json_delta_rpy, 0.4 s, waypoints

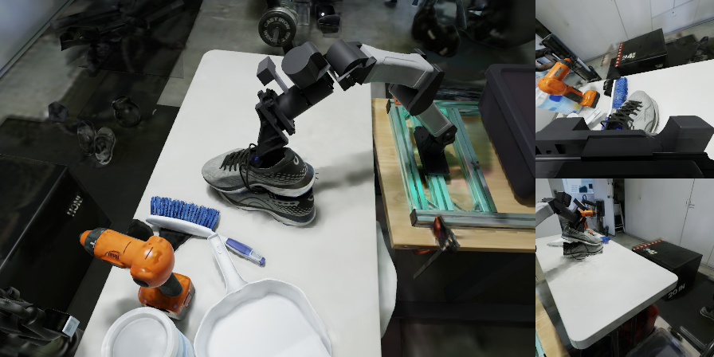R 534 253 186, 78 24 -58, 1 -93 -36, 50. Camera 503 759 768, 2 -58 -81, -100 -5 1

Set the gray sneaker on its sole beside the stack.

{"arm": {"position": {"x": -0.3, "y": -3.3, "z": -7.2}, "rotation": {"roll": -0.7, "pitch": 1.2, "yaw": 1.0}}}
